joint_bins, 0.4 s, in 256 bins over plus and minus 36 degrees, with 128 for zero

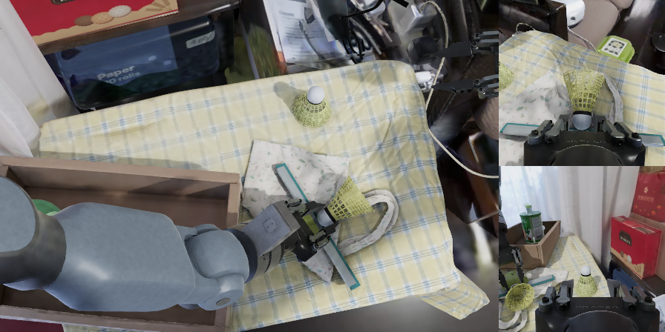R joints 4 29 -59 54 72 21 -74, 537 -298 160, 23 90 -36, 97 -26 -3, 49. L joints 143 74 -64 -108 -96 -10 -16, 385 -105 31, 25 -65 -72, -93 -36 1, 34. Camera 172 68 1098, 29 -6 -96, -22 -98 0

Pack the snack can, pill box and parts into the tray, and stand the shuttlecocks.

128 128 128 128 128 128 128 123 131 124 125 128 133 130 127 42
